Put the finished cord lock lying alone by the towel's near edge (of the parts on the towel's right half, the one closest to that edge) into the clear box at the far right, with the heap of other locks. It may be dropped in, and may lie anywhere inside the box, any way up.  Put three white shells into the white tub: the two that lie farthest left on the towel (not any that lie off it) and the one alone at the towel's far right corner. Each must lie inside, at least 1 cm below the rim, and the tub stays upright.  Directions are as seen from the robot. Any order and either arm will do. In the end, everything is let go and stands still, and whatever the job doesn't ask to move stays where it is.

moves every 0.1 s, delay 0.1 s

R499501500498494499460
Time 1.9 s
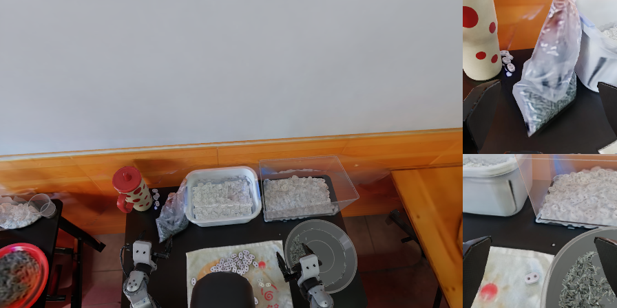C560 R547740304468533589595511530082e544724220 L443740316520530593598495481081e457733234

R498503500496489497460
R498506499491480495460
R497508498488475494474
R497509498487472491487
R497511497486471490500
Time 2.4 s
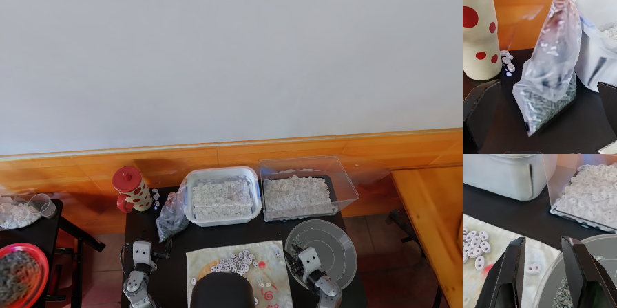C560 R545742304449544574584507554026e555722226 L443740316520530593598495481081e457733234

R496511496486471488500
R498512496487471485500
R499513496488472483500
R500513497490472482500
R501513497491473480500
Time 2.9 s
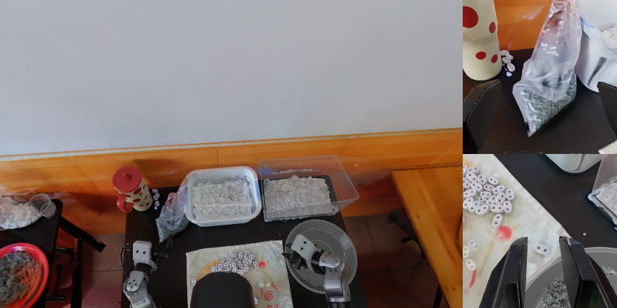C560 R542745303435567535552506585024e570715241 L443740316520530593598495481081e457733234

R501513497493473479500
R502513498495473477500e509475533
R503513499496473476500e507475533
R503513499498474475500
R501513500500475476500
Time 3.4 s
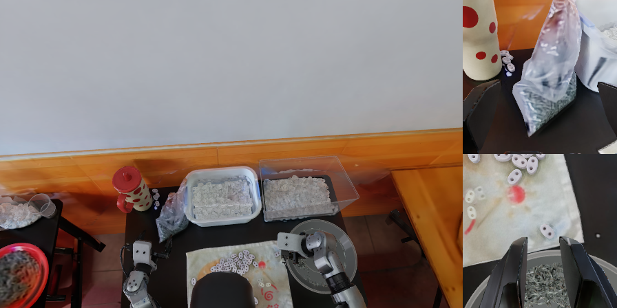C560 R541750302453588502511504599024e574706256 L443740316520530593598495481081e457733234

R505513501503476474500
R505512503506476473500e495487523
R504513504509477473500e494488521
R504514504510479473500
R505513504509485478500
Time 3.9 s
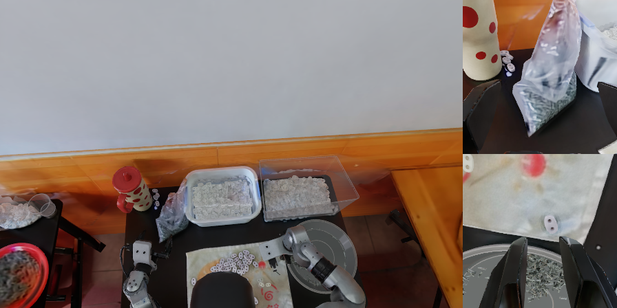C560 R540756301490599494472503596024e571702266 L443740316520530593598495481081e457733234

R505509507510489482500
R505503508507495489500
R504498509505499495500e498494506
R503495509504501498500e500493505
R502495508503502500500
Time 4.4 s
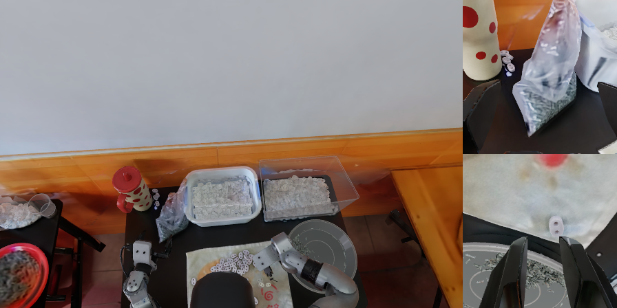C560 R541761301510599501459503591024e569703270 L443740316520530593598495481081e457733234

R501496507
R501496508503502500500
R502495508503501500500
R502495508503502500500
R501495508
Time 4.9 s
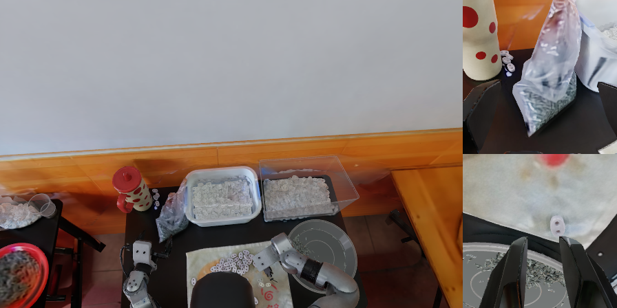C560 R541761301510599501459503591024e569702270 L443740316520530593598495481081e457733234

R502495509503502500500
R501495508503501500500
R501495508503501500500
R501495509503501500500
R502495508
R502496508502502500500
R499501511503502500506
R498507514503502500506
R498510515503502500500
R500509515503502499500
R501507513503502499500e495498507
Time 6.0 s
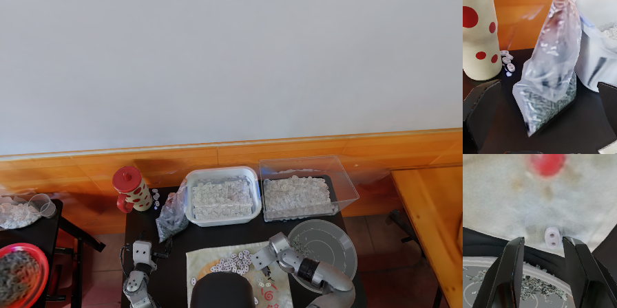C560 R540765301509600500459504591029e567704271 L443740316520530593598495481081e457733234

R502505512504501499500e496496507
R503504509503502500500
R503503508502503500500
R502499509503502500500
R502499508503502499500
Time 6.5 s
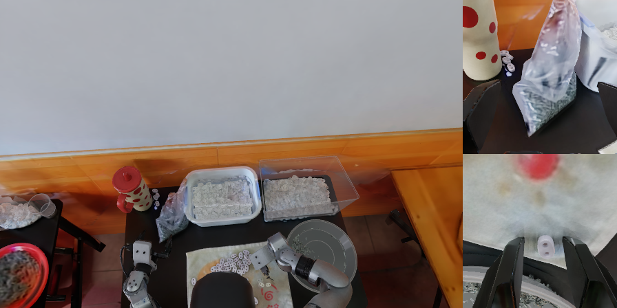C560 R539768303510600501458503591029e565704273 L443740316520530593598495481081e457733234

R502498507
R503498506
R502498506
R502498506
R502498506
R502498506
R502498506
R502498506
R502498505
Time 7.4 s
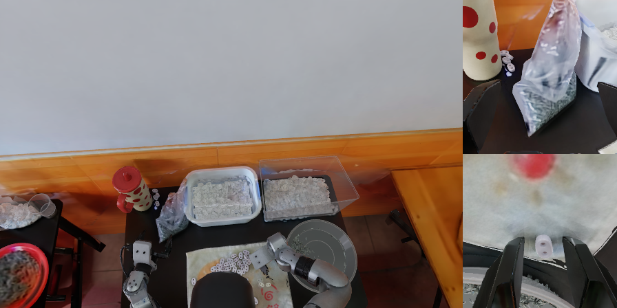C560 R539768303510599502459502591029e565704273 L443740316520530593598495481081e457733234

R502498504
R501498504
R501498504
R502498504
R501498504
R501498504
R502498504
R501498503
R501498503
R501498503
R502498504501501500471
R503498504501501500471
R503499502500500500485
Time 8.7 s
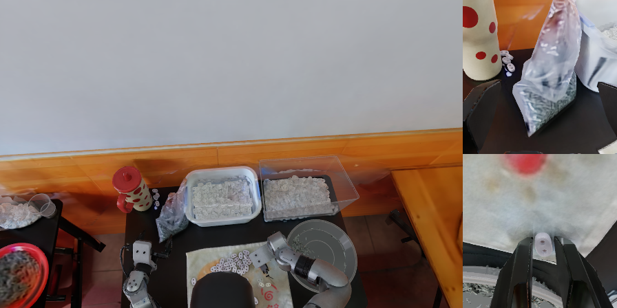C560 R539768305510599504460501592014e565704273 L443740316520530593598495481081e457733234

R502499501500500500489
R500488501498504504489
R499477501496507507489
R492463503494513516490
R485456506493517523490
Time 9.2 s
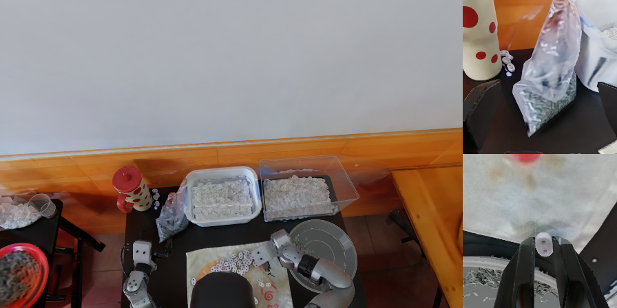C560 R541764305506600500465502594012e567702272 L443740316520530593598495481081e457733234

R480453510493520528490
R478454511494521530490e509483497
R477456514496522531490e508487496
R476458516498523531490
R472460521501524531490
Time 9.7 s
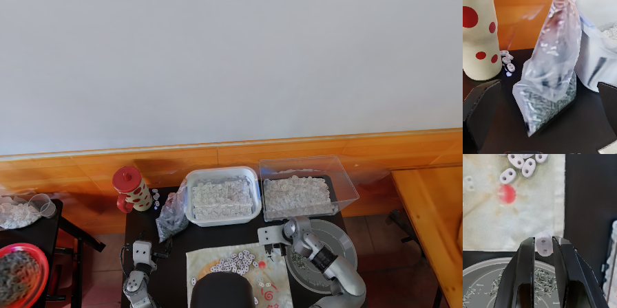C560 R534747308467594496495502600012e571697271 L443740316520530593598495481081e457733234

R473461525503525530490
R470463532505526528490
R467465536507526527490
R464470543508529524490
R463474547509531520490
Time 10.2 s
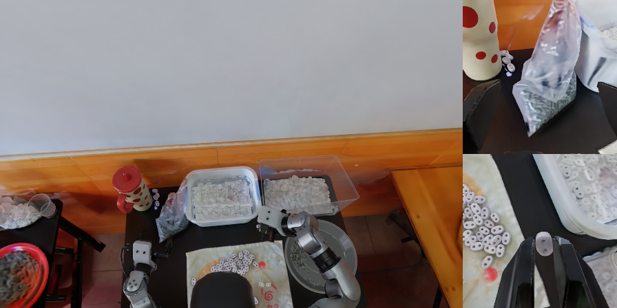C560 R520734321435573522533502594012e568702271 L443740316520530593598495481081e457733234

R462484551507533513490
R465492553505535506490
R472505549499536498490
R480515544495537493490
R490531535489534488490
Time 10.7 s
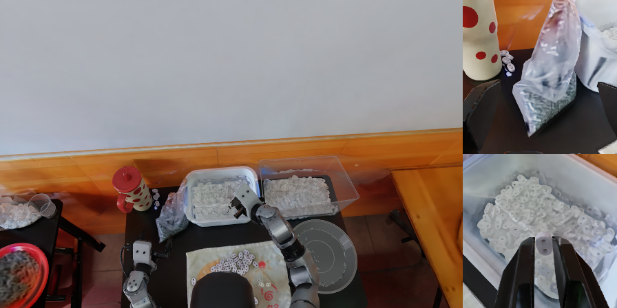C560 R501732342446562557574504567012e547710280 L443740316520530593598495481081e457733234

R494542528485530487490
R501543518485521488490
R503540509488513491490
R506523505494506495490
R502508504499502498490
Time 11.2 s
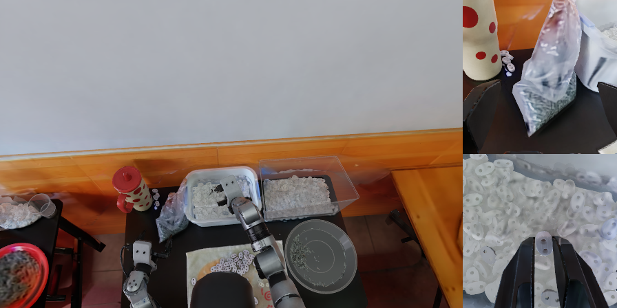C560 R499749350477581554593502538012e527703287 L443740316520530593598495481081e457733234

R498496505
R496490507504499500490
R495489506504498500490
R494489506504498500490
R494489506504498500490
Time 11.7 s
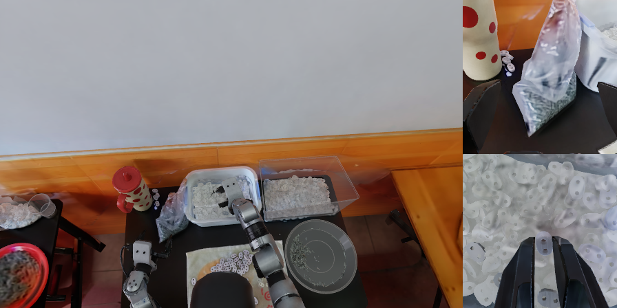C560 R500752349479582553593501536012e525702287 L443740316520530593598495481081e457733234

R495489506504498500490
R495489506504498500490
R495489506504498500490
R495490506503499500490
R495490506503498500490
R495490505503498500490
R495490505504498501490
R495489506504498501490
R496490506504499500490
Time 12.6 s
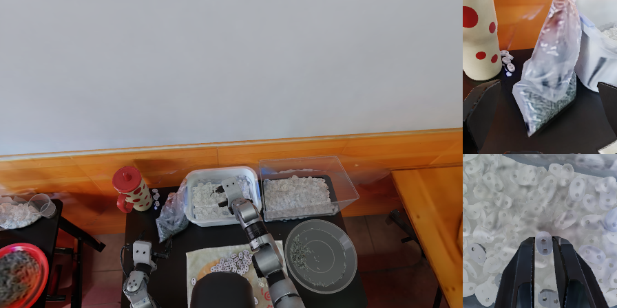C560 R500752349479582553593501536012e525702287 L443740316520530593598495481081e457733234

R496491506503499500490
R496490506504499500490
R495490505504498501490
R495489506504498501490
R495490505503498500490
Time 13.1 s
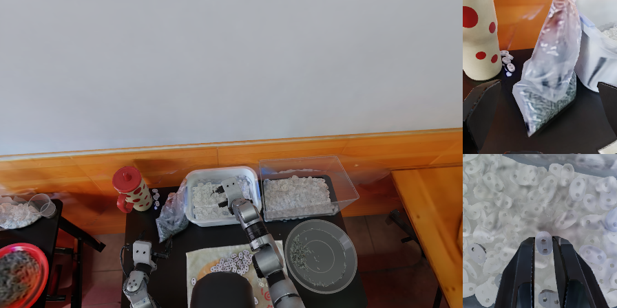C560 R500752349479582553593501536012e525702287 L443740316520530593598495481081e457733234

R496490505503499500490
R496490506504499500490
R495489506504498500490
R495490506503498500490
R495491505503498500490
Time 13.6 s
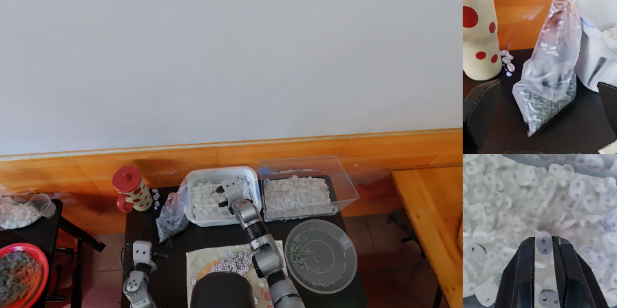C560 R500752349479582553593501536012e525702287 L443740316520530593598495481081e457733234

R496491505503499500490
R495490506504498501490
R495490505504498501490
R495490505504498501490
R496490505503499500490
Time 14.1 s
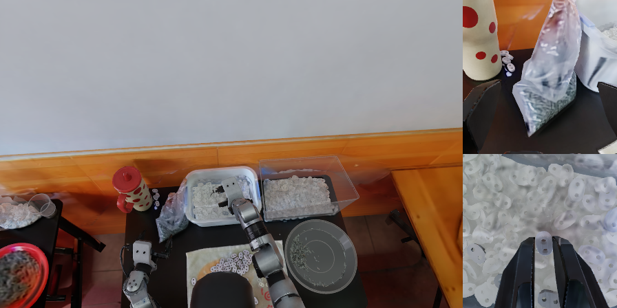C560 R500752349479582553593501536012e525702287 L443740316520530593598495481081e457733234

R496491505503499500490
R496491505503499500490
R495490506503498500490
R495490505503498500490
R495490505504498501490
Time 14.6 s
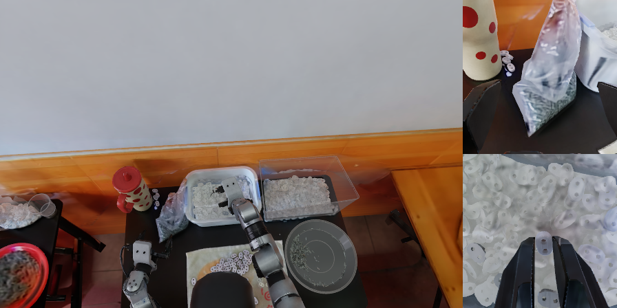C560 R500752349479582553594501535012e525702287 L443740316520530593598495481081e457733234

R495490506504498501490
R495490506504498500490
R496491505503499500490
R496489506504499500490
R495489506504498500490
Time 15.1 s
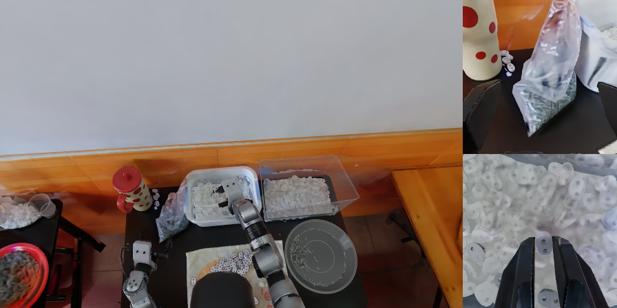C560 R500752349479582553593501535012e525702287 L443740316520530593598495481081e457733234

R495490505503498501490
R495491505503498500490
R496491505503498500490
R496490506503499500490
R495489506504498500490
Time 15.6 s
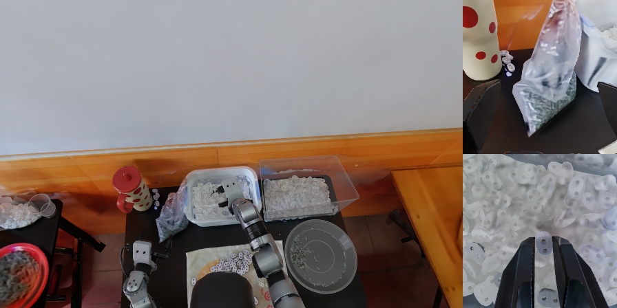C560 R500752349479582553594501535012e525702287 L443740316520530593598495481081e457733234

R495490506504498500490
R495490506504498501490
R496490505504499500490
R495490505504498500490
R495490505503498500490
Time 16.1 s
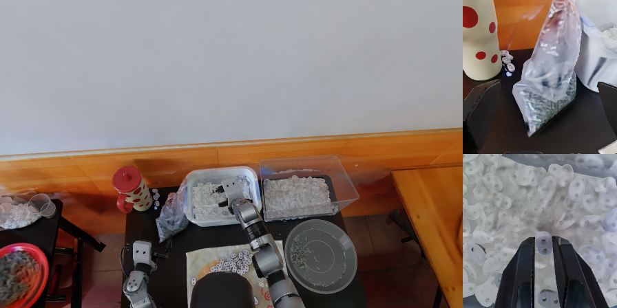C560 R500752349479582553593501536012e525702287 L443740316520530593598495481081e457733234

R495491505503498500490
R496491505503499500490
R495490506504498501490
R495490506504498501490
R495490506504498501520
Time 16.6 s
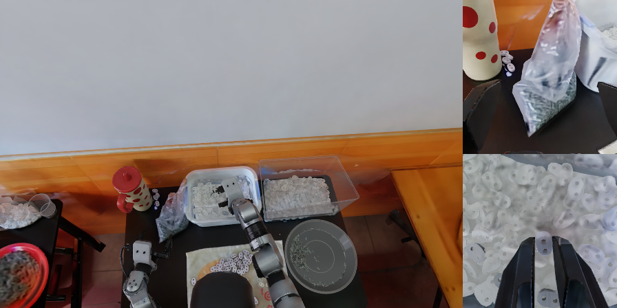C560 R500752349479582553594501535012e525702287 L443740316520530593598495481081e457733234

R495490506504498500520
R495490505503498500515
R496491505503499500500
R496491505503499500500
R495490506504498500500
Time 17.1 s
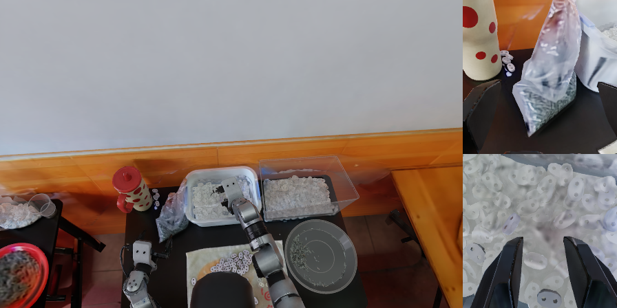C560 R500752349479582553594501535031e525702287 L443740316520530593598495481081e457733234

R494490505503498501500
R495490505504498501500
R495490505503498500500
R495477505508497502500
R496466505512496504500
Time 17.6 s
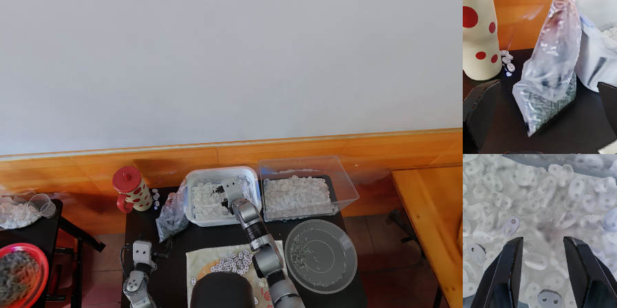C560 R500752349479582553593501536031e527703286 L443740316520530593598495481081e457733234

R496448497521489509500
R496438489526483512500
R497443473527474515500
R494450461525468516500
R495466446519463514500
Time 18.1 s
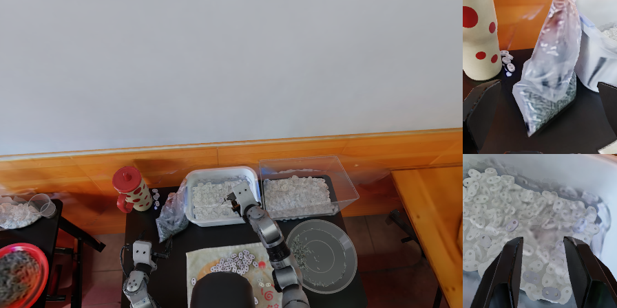C560 R506738344460563567586501550031e542715277 L443740316520530593598495481081e457733234

R494475437514460513500
R498489431507459508500
R501497429504459505500
R504505430501459500500
R507511432500460496500
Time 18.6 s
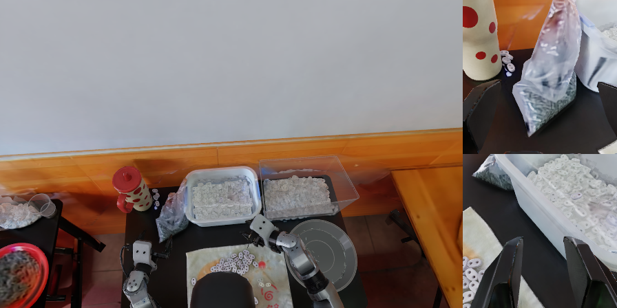C560 R510737316424551540548503588031e565716259 L443740316520530593598495481081e457733234

R509516435500461492500
R513522436500463489500
R515526438502464487500
R516528439503464486500
R515530443504465486500
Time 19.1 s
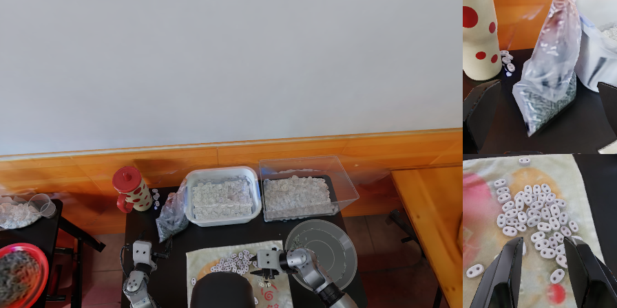C560 R516747288423564495496503600031e574709250 L443740316520530593598495481081e457733234

R514532445505466486500
R511529458505473488500
R509526469505478490500
R505515483503487494500
R501506491501494497500
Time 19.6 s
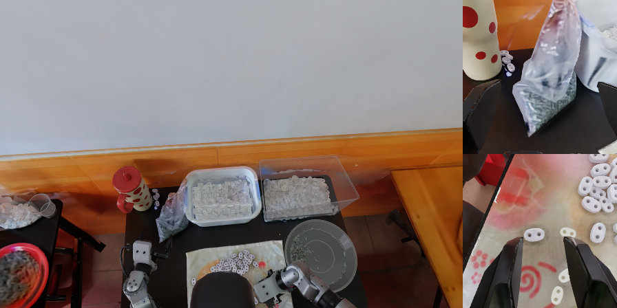C560 R521759270444578472457501590031e575707248 L443740316520530593598495481081e457733234

R500500495
R499499497
R499499497
R499499497
R499499497
R499499497
R499498497
R499498497
R499498497
R499499498
R499499498
R499499498
R499499498
R499499498
R499499498
R496505496
R494512495
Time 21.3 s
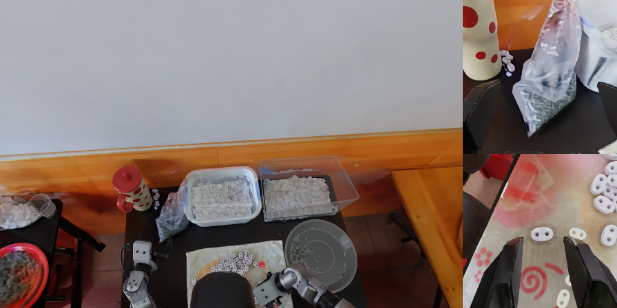C560 R521761268446579471455502589031e574708248 L443740316520530593598495481081e457733234

R495516495
R497516497
R499512498
R500509499
R500505499
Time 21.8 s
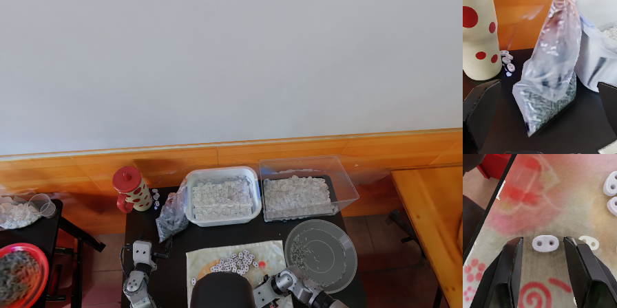C560 R519766267446579470454502589031e572711248 L443740316520530593598495481081e457733234

R499502499
hold
hold
R500501499499500500469
R500501500499500500469
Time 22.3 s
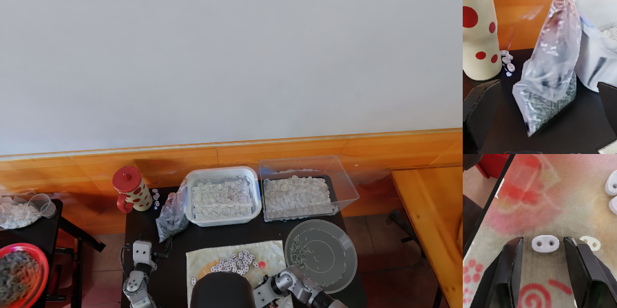C560 R519767267446579471454501589026e572711248 L443740316520530593598495481081e457733234

R501501499499500500481
R501501499499500500481
R502490503498503501481
R503479506497505503490
R505462523496513507490
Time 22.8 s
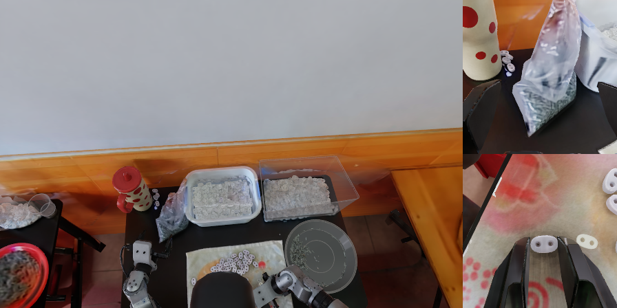C560 R520766268446579471455502589020e573710249 L443740316520530593598495481081e457733234

R505451537496519511490
R509448551496525512490
R510448558497527513490
R513452564498529513490
R516454566499531512490
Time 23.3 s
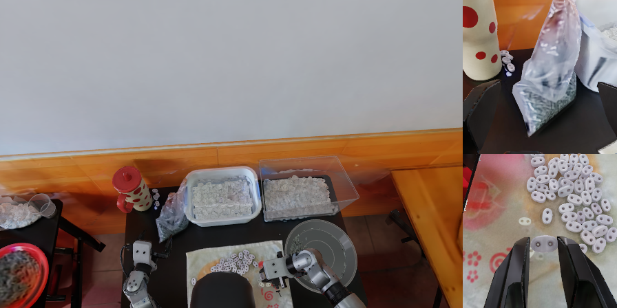C560 R524748286429569487484502599020e576704251 L443740316520530593598495481081e457733234

R519457568500532511490
R521459569501534510490
R523462570502536509490
R524465568502537508490
R525472566502537506490
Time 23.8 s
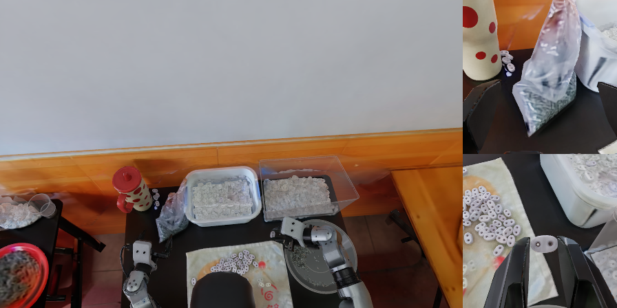C560 R533732315424560525532502595020e575702258 L443740316520530593598495481081e457733234

R526477565502538504490
R527490563500537501490
R527500561498536498490
R524512548495528496490
R521520536494521494490
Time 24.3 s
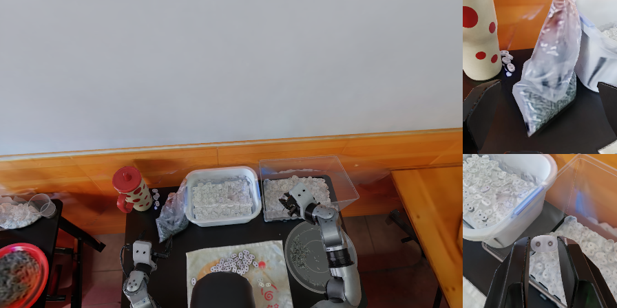C560 R542727343445558561576503565020e570702269 L443740316520530593598495481081e457733234

R515513520496511495490
R509504509499505497490
R505497503
R502493504
R502492504
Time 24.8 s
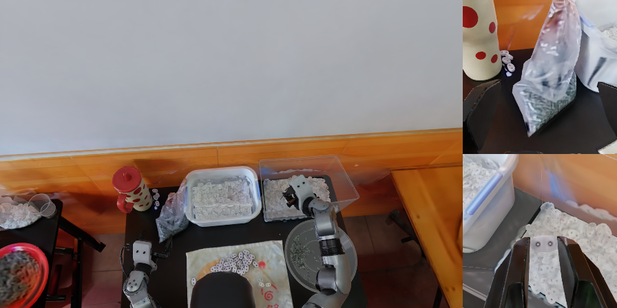C560 R546733348457564563584503555020e565701275 L443740316520530593598495481081e457733234

R501492504
R501492504
R501492504
R501492504
R500491504
R500491504
R500492503
R500492503
R500491504503500500517 L504502495498506501460
R501492504503500500517 L508504491496513501460
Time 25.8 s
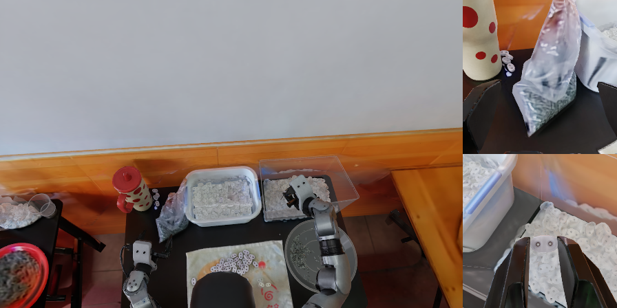C560 R547733348457564563584503554021e566701275 L444740316521530593598495480074e456733234

R501492504503500500513 L516509482493524503470
R501492504 L521512476491530503489
R502486494505500503500 L525514472490534505500
R504480484508499505500 L527514470489535507500
R504475466512494509500 L527516468489535509500
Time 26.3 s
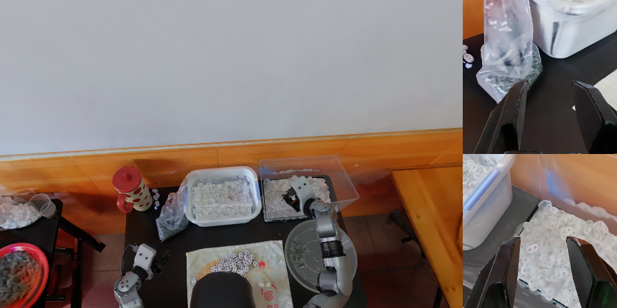C560 R548733346457564564584502554036e567702272 L451745307552543574583497444037e446729231

R504471456515490511500 L526517467489534511500
R503472460516490510500 L525519467490534513500
R500472470515490509500 L525520466491533515500
R499476487511494506500 L524523465492532517500
R499482497507497503500 L524525465493532519500e480484503
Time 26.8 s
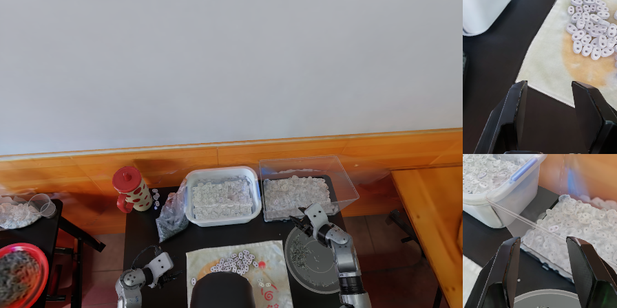C560 R551730329444549567578503562036e575706253 L463752292571563532543497410037e437724231

R499487502504499501500 L519524472495525518500e482486505
R500491501 L515523478497519515500
R500492501 L508514489499509508500
R501493501 L501506497500504504500
R501494501 L498501501
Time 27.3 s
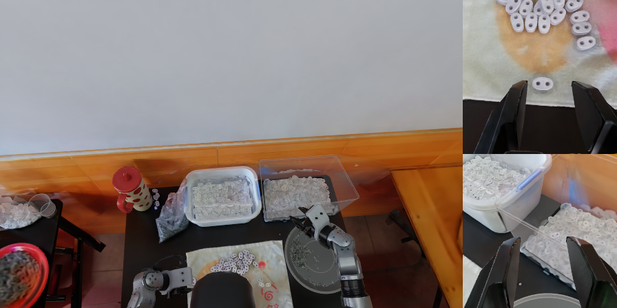C560 R550727328443546567577502564036e575705251 L470761281563578506513497401037e432720232

R502494501 L497500502
R501494501 L496500502
R501494501 L496500502
R501494501 L496500502
R501494501 L496500502
R501494501 L497500502
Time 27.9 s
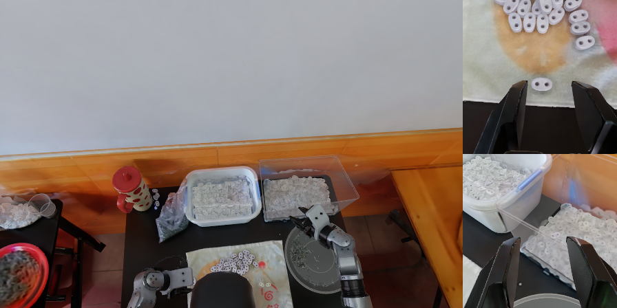C560 R550727328443546568577502564036e575705251 L470761281562578506512498401037e432720232

R501496501 L498500501
R501497501
hold
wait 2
L500507502
L503513504
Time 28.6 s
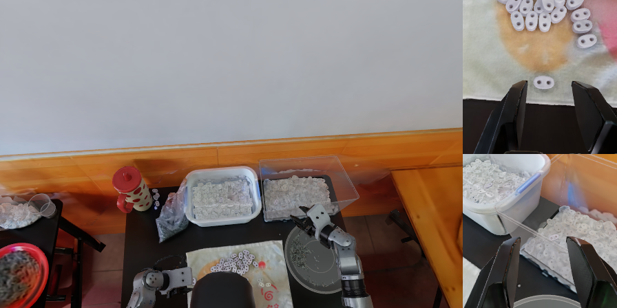C560 R551726328443545568577501564036e576705251 L470761281562578507513498401037e432720233

L504516503
L505515501
L503511499
L503508499
L503505499
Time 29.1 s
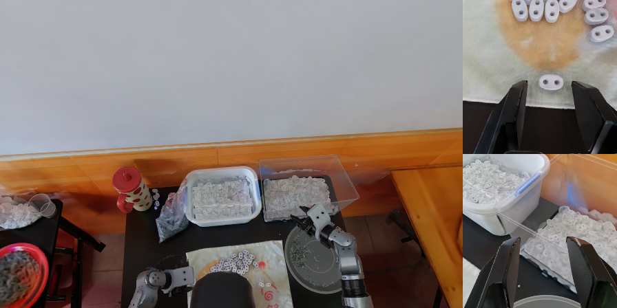C560 R551726329443545568577501564036e576705251 L470766282561579507513499401037e433721234

L503503500
L503501500
L503500500
L503500499
L503500499
L503500499
L503500499
L503500499
L502500499
